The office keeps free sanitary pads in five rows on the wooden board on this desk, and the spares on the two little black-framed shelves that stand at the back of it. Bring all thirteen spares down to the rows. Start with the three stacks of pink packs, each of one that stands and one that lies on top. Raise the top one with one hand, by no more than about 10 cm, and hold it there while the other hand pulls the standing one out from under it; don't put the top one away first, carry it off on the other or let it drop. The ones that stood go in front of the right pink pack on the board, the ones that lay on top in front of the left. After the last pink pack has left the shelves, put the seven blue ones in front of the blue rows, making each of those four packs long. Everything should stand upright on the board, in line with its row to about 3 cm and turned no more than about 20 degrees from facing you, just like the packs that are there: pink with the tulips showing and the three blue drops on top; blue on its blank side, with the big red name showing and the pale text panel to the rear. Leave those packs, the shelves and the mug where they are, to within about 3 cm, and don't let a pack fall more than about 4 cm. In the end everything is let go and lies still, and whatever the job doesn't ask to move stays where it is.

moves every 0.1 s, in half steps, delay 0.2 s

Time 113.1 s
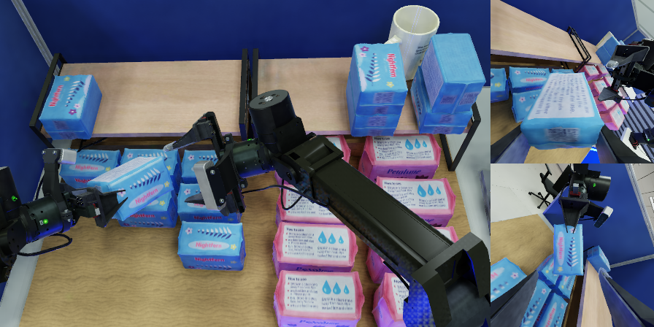C557 R462664345404526497477424560088 L438669345568543560572443460072

L504500496
hold
hold
hold
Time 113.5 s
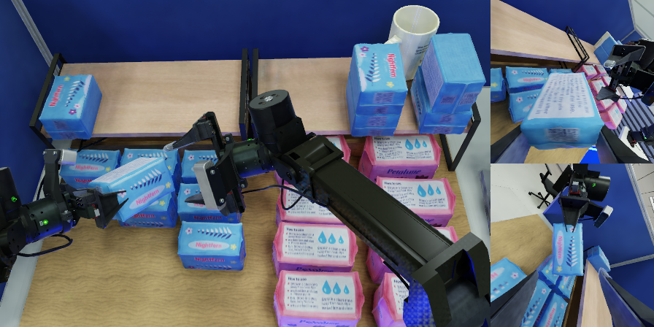C557 R462664345404526497477424560088 L439669345569542559570442459072

hold
R478508495498498500500
R455516493498496500500
R437520492
R434520494
R444516501
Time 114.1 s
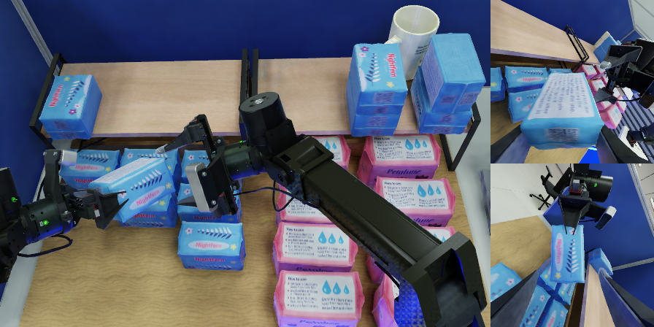C557 R457665344404526495476424561088 L439669344569542559570442459072

R452514503
R462512504
R470510502
R480508501
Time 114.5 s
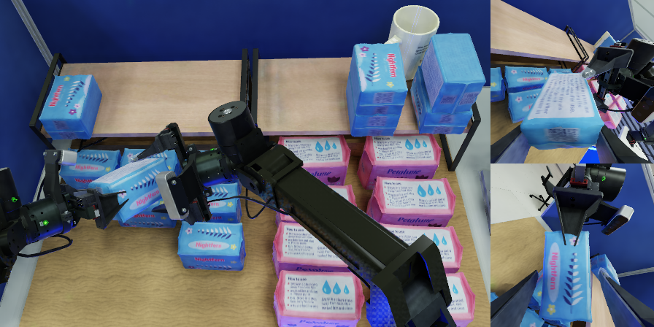C557 R447668343404526494476424560088 L439669344569542559570442459072

R488506501
R494504502498502498460
R496502502498502500460
R498504502500502498460
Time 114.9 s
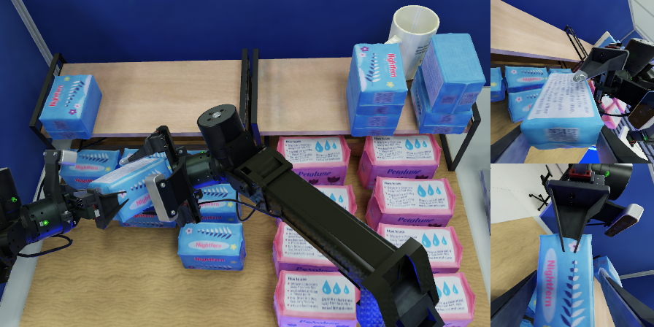C557 R443669343404526494476424560081 L439669344569542559570442459072

R498498506502504500460
R498496506502504500460
R498496506502504500460
R498496506502504500460
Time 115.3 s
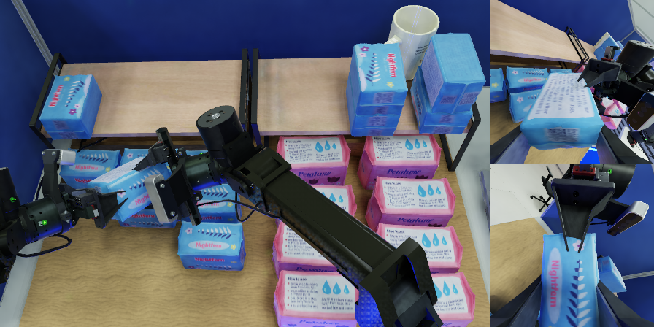C557 R443670343404526493475425562058 L438669345569542559570442459072

R498496504 L502502500498500500518
R498496504 L502502500498500498518
R498496504 L502502500498500498514
R500496502 L498500500
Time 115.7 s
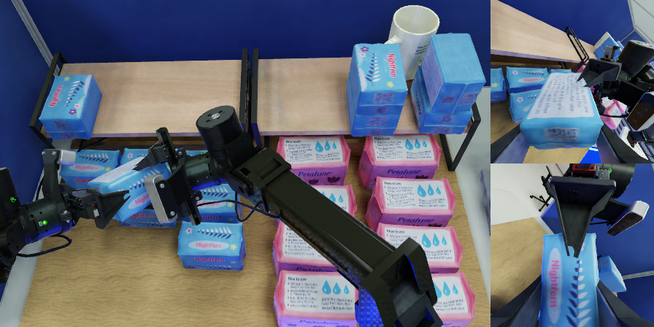C557 R443670343404526494475425562058 L438669345569542559570442459074

hold
hold
hold
L479490487
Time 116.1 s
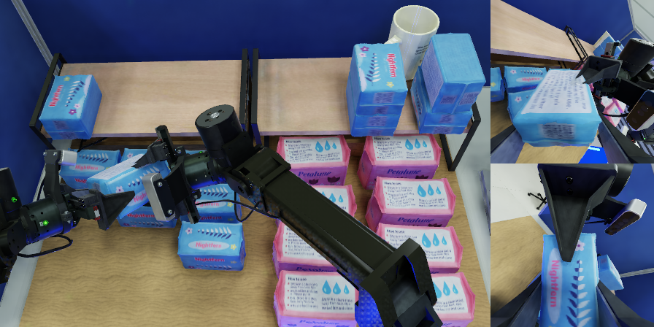C557 R443669344404527496477425561058 L439669344570542558570442458089

L462478470
L448468459
R500502496 L445466453
R495512478485506489490 L450470465504498508500
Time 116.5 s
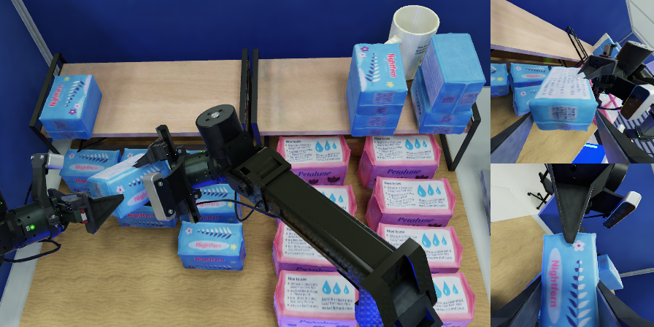C557 R443670344404527496477424561058 L434667341570541558569440460089

R490522461469514478490 L455474479507496510500
R480538433450530461490 L457478516513488519500
R475544417437542452490 L458482544517478525500
R478560403431552446490 L449486581524466533500
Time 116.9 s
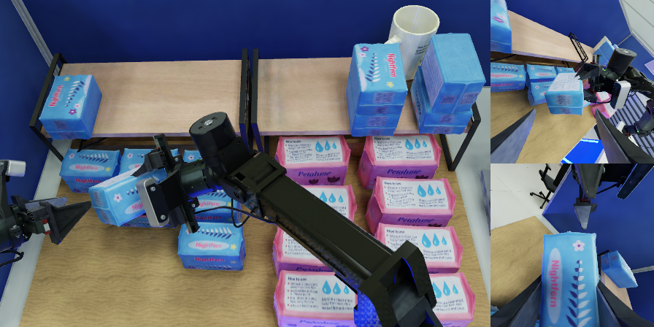C557 R441674340407536498474435571057 L424661336567542562572443461089

R488574397429560444490 L442488602528456534500
R497568416439560449490 L439492618532448536500
R502558434451556453490 L437494624534444536500
R506558464468540466490 L438504612538446536500
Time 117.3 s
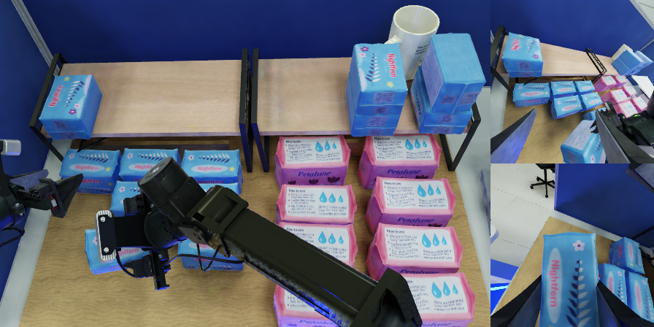C557 R436684323422562503482472594057 L418659347549543576585460467089

R515566481480526473490 L441512598538450536500
R512560495491514486490 L456516567532462532500
R506550504498508494490 L464516540528470528500
R500534502 L475502517519482519500
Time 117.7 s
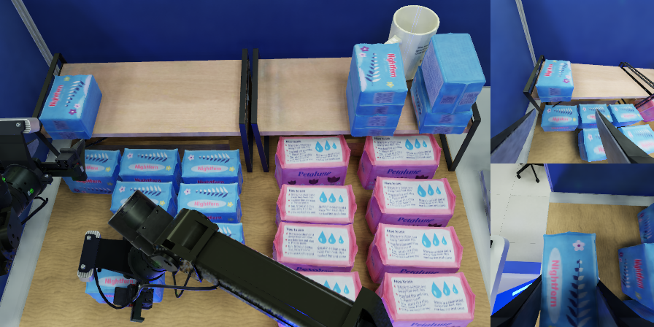C557 R435696314440580505503496600057 L409664368514532594599487490089

R498518504 L482490509511490511500
R500512502 L486482505506492508500
R500504502 L486486503504492506500
R502502502500502498517 L488488503504494504500
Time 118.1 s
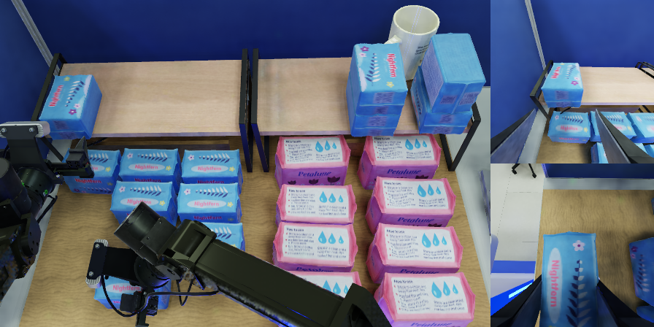C557 R436703314441581506505497600057 L407667371504526597600496497089

R504502502500502498517 L488488503504494504500
R504504500500502498513 L492488502504496504500
R506506500 L494490502
R506504500 L498494500
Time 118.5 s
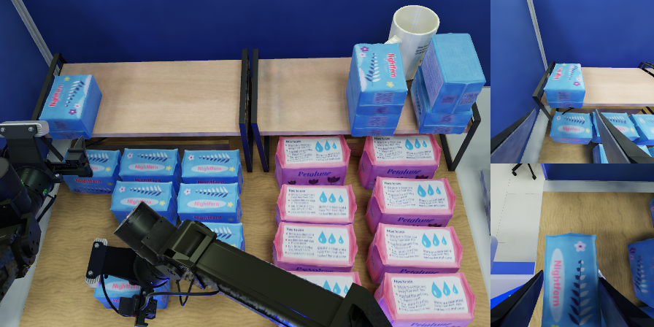C557 R435703314440580506505496600072 L406667372502525597600497499089

R506502500
R504500500
hold
hold
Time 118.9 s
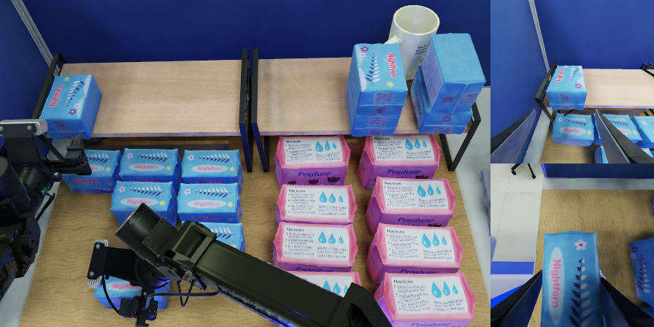C557 R435704314441580506506497600072 L406666372501524597600498499089

hold
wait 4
R514482497 L499506520500502500500
R528464496 L498508540500504498500
R544438497502498500516 L503512554
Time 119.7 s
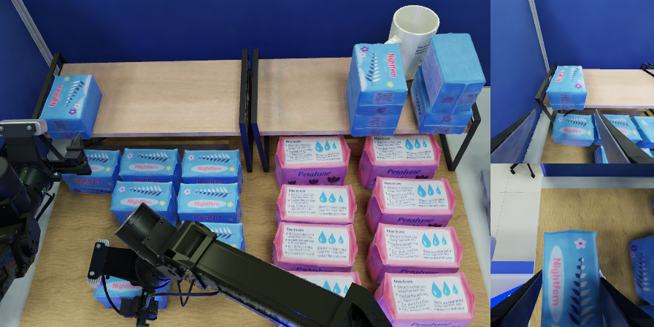C557 R436704314441581506506497600072 L406665372501524597600498499089

R556428499500498500516 L507512556
R572420500500490500509 L507510550
R582416503500482502500 L503510544
R593416509502472504500 L502508534
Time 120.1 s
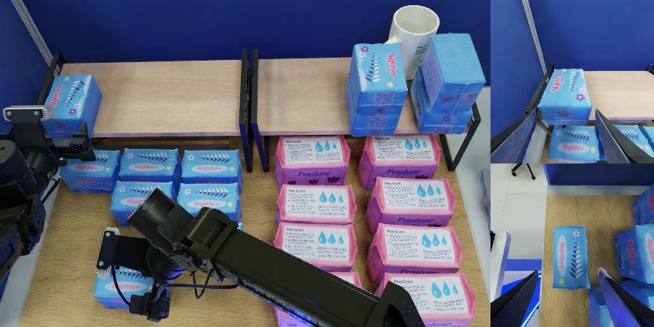C557 R445690314441580507506495600087 L406668382503524597600498498089

R599418512504464506500 L501506526
R601424510506460508500 L501502518
R599424506509460512500 L501502514
R578436500509466512500 L500504508500500498460
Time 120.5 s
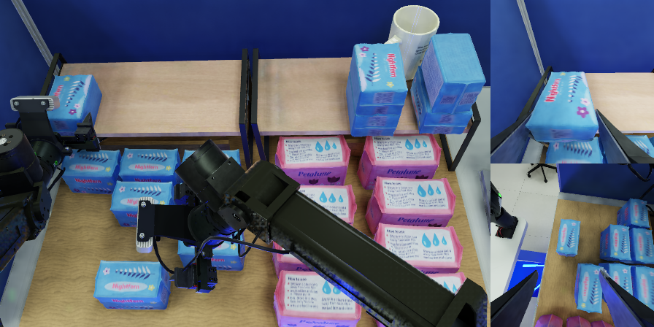C557 R463671318437578500491493599088 L406669387503524597600499497089

R562450494507472510500 L500504506500500498460
R531480490500482506500 L502502504500500498460
R510498491498490502500 L500502504500500498460
R498506492498494502500 L502482496498500498460
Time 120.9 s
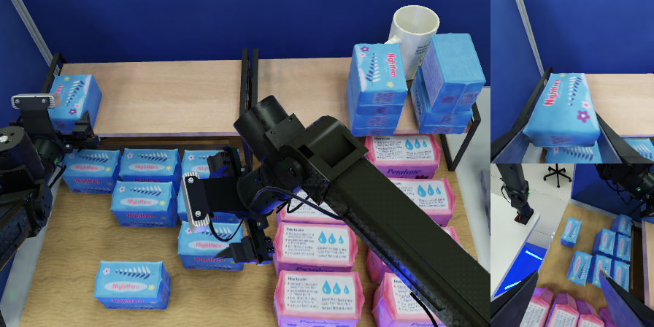C557 R477659319433574495476486596088 L406669389503524597600499498077

R496506494 L501462490
R496506496 L500462472
R496504496 L498468460
R496504498 L501486440502504502490
